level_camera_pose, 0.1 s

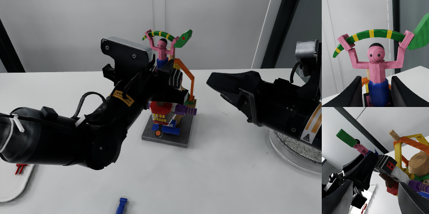R 102 213 303, -67 10 74, 55 74 40, 50. L -4 218 394, 44 -6 90, 90 8 -43, 34. Camera 470, -1 65 76, 100 1 0
R526553326433510574555574540050 L499554348544494590590508457034

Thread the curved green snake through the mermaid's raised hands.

L499554348545495589589508456000
